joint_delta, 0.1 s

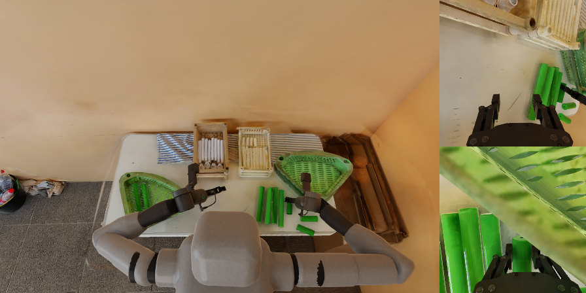R joints 30 82 -59 -117 121 27 -43, 348 -335 23, 34 5 -94, -17 -98 -12, 26. L joints -29 46 50 -133 -128 5 66, 349 19 146, 44 -50 -75, 13 -79 60, 47. Camera -87 22 1259, 52 0 -86, 1 -100 1

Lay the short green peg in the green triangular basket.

R506537509468526502498481 L500500500500500500500501
